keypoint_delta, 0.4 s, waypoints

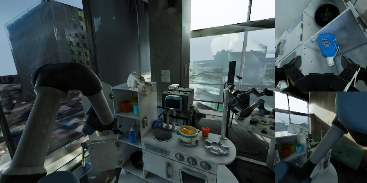R -165 528 937, 63 73 27, -25 -13 96, 85. Camera 585, -2 24 97, 100 7 0

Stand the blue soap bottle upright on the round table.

R506552530522480514485509502
